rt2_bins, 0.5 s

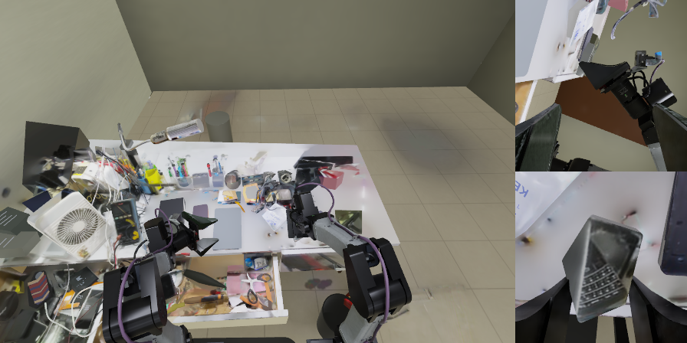R 377 -144 49, 55 5 -84, 6 -100 -2, 50. L 348 168 128, 65 -70 -28, 34 -6 94, 84. Camera -88 14 886, 69 -1 -73, -3 -100 -1

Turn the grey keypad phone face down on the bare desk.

0 106 157 146 169 120 115 233 128 128 128 128 128 128 5
